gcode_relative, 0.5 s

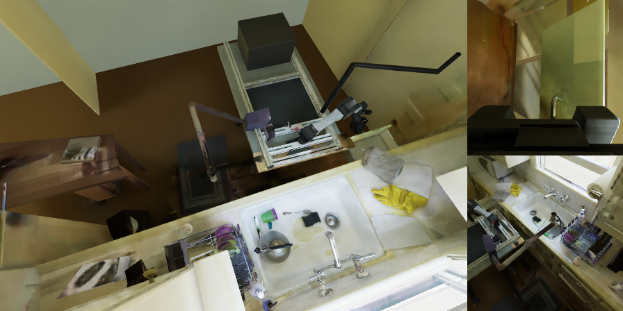R 2 527 -165, 69 37 -62, 66 3 75, 34. Camera 452 -618 1313, -36 12 -93, 31 95 0

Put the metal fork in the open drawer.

G91 G1 X0.9 Y0.2 Z-0.3 A0.0 B0.0 C0.0 S33.8
